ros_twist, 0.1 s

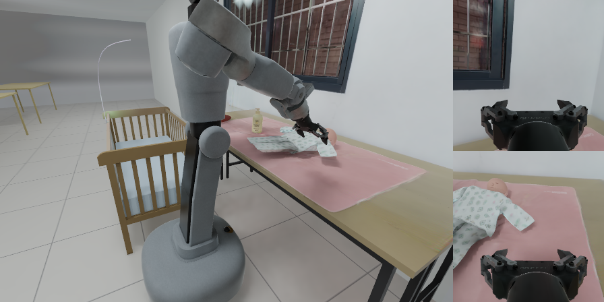R 336 -354 171, 70 10 -70, 14 -99 -1, 101. L 590 100 377, 91 -42 -6, -41 -91 9, 101. Camera -343 -915 451, 41 83 -38, 90 -44 0

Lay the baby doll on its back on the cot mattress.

right_twist: {linear: {x: 0.000, y: 0.000, z: 0.000}, angular: {x: 0.00, y: 0.00, z: 0.00}}
right_gripper: {position: 0.102}
left_twist: {linear: {x: -0.126, y: -0.196, z: -0.276}, angular: {x: 0.02, y: 0.97, z: 0.07}}
left_gripper: {position: 0.102}
